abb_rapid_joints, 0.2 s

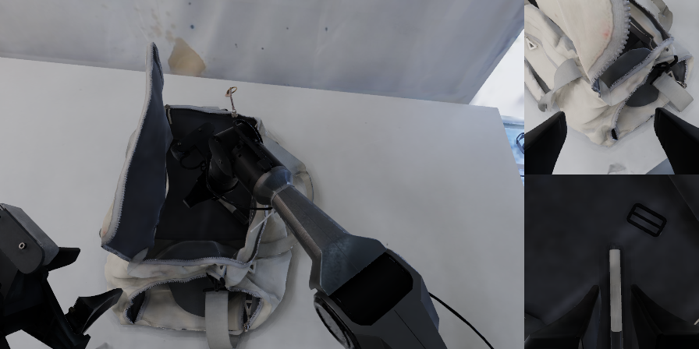R joints 45 141 -128 5 60 -11, 406 111 67, 22 28 -93, 81 -59 1, 27. L joints -30 36 -37 -2 55 2, 162 203 220, 54 -29 -79, -49 -87 -2, 79. Camera 83 -32 640, 53 8 -84, 15 -99 0
T_ROB_R: MoveAbsJ [44.8,141.1,-128.0,4.7,60.5,-11.0], vmax, fine, tool0;
T_ROB_R: g_MoveTo 27.0;
T_ROB_L: MoveAbsJ [-29.7,36.2,-37.0,-2.5,55.4,2.4], vmax, fine, tool0;
T_ROB_L: g_MoveTo 78.6;

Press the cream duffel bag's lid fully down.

T_ROB_R: MoveAbsJ [44.0,134.6,-121.8,6.7,57.1,-12.8], vmax, fine, tool0;
T_ROB_R: g_MoveTo 28.0;
T_ROB_L: g_MoveTo 78.8;
